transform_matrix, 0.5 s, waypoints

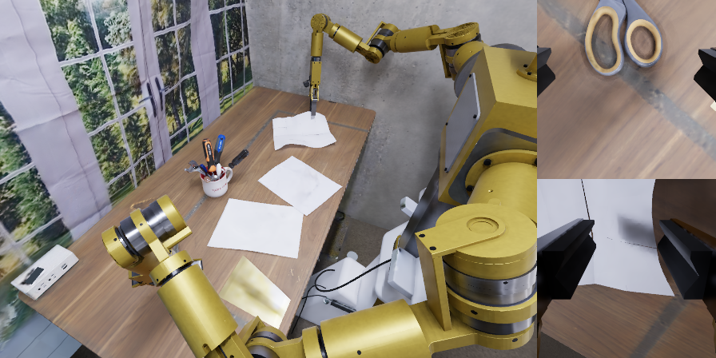R 521 -467 89, -11 23 -97, 39 -88 -26, 45. L 578 490 83, 24 -29 -93, -77 -63 0, 90. Camera 193 720 781, 31 -66 -68, -91 -42 -1
right matrix: 0.912 0.394 -0.114 0.521 0.410 -0.881 0.235 -0.467 -0.008 -0.261 -0.965 0.089; gripper: 0.045
left matrix: 0.588 -0.774 0.236 0.578 -0.715 -0.634 -0.295 0.490 0.378 0.004 -0.926 0.083; gripper: 0.090

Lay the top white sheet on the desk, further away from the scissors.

right matrix: 0.915 0.389 -0.107 0.525 0.403 -0.883 0.241 -0.474 -0.001 -0.264 -0.965 0.135
left matrix: 0.591 -0.772 0.235 0.578 -0.713 -0.635 -0.296 0.490 0.378 0.007 -0.926 0.083; gripper: 0.091
